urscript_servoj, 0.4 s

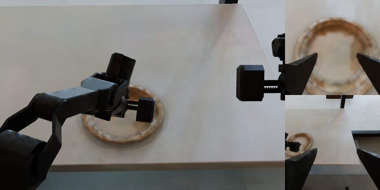R joints 0 69 74 -43 -1 0, 353 -250 286, 78 1 -62, 0 -100 -1, 86. L joints -23 125 91 -19 -8 -9, 516 59 48, 60 -10 -79, -18 -98 -2, 86. Camera -156 17 733, 73 -2 -68, -2 -100 0
servoj([-0.0013, 1.2006, 1.2852, -0.7507, -0.0095, 0.0068]) # right
rq_move(0) # right
servoj([-0.3978, 2.1803, 1.5842, -0.3363, -0.1437, -0.1620]) # left
rq_move(1) # left

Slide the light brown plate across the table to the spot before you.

servoj([-0.4006, 1.8953, 1.4610, -0.4942, -0.1362, -0.1827]) # left
rq_move(0) # left
